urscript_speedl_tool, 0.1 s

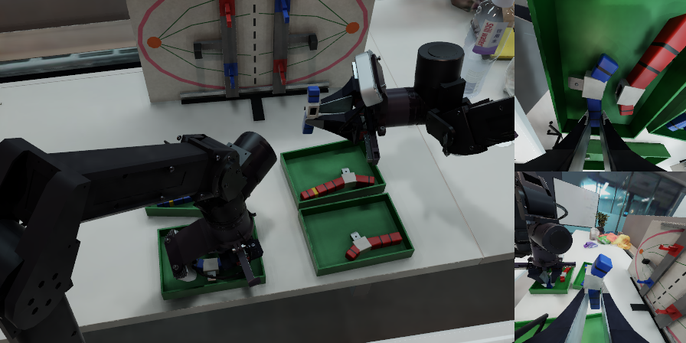R 83 540 521, -100 8 -4, -5 -20 98, 16. L -27 696 370, 12 99 4, -34 0 94, 16. Camera 715, 0 79 61, 100 0 0

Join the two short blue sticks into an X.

speedl(in_tool([0.003, -0.013, 0.026, 0.07, 0.00, 0.00]), a=5) # right
rq_move(255) # right
speedl(in_tool([-0.011, -0.002, -0.019, 0.01, -0.09, 0.02]), a=5) # left
rq_move(255) # left
